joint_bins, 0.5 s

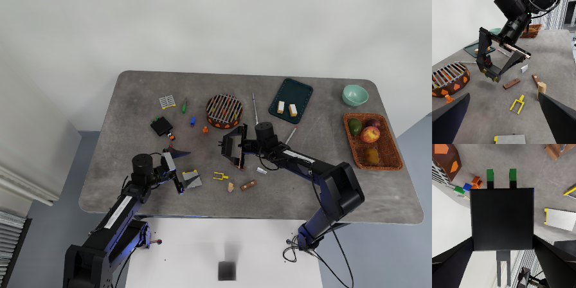R joints 28 95 54 7 -35 130, 345 -6 130, 32 79 -51, -91 11 -41, 76. L joints -11 53 20 9 51 28, 238 122 173, 44 -85 -28, -90 -41 -15, 88. Camera -126 47 979, 49 -1 -87, 1 -100 2

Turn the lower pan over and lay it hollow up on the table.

132 110 94 183 93 162 102 120 158 140 141 154 158 255
